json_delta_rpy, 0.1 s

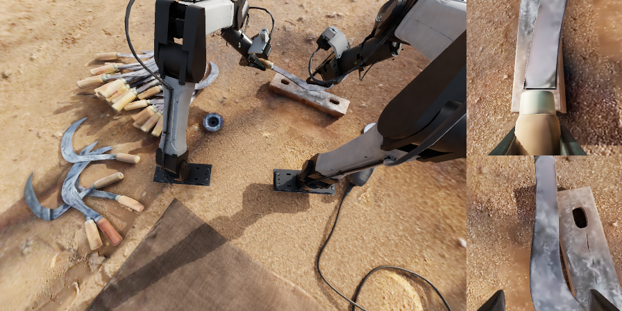R 336 -222 192, 33 48 -81, 81 -59 -2, 55. L 445 -63 129, -8 -77 -63, -85 38 -35, 27. Camera -82 6 601, 28 6 -96, 7 -100 -4

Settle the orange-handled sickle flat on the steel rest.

{"right": {"position": {"x": 4.2, "y": 7.3, "z": -8.7}, "rotation": {"roll": -0.3, "pitch": 0.0, "yaw": -0.4}}, "left": {"grip": 0.00}}
